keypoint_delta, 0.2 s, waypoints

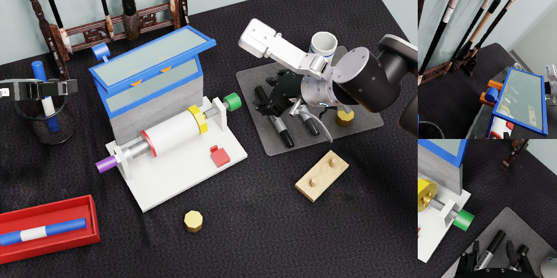R 104 774 514, -45 77 45, 50 -21 84, 41. L -222 639 437, 69 55 47, 72 -53 -44, 42. Camera 840, 0 88 48, 100 0 0

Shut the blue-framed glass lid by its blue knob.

R485489505513511497541523490 L490521503505453521526470506
